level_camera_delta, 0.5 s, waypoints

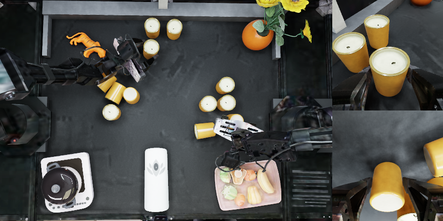R 250 830 18, 8 96 26, -96 1 27, 50. L -33 812 261, 79 35 50, 54 0 -84, 48. Camera 856, 3 100 7, 100 -3 0

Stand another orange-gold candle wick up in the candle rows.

R500500500500500500458 L504502507501499497457
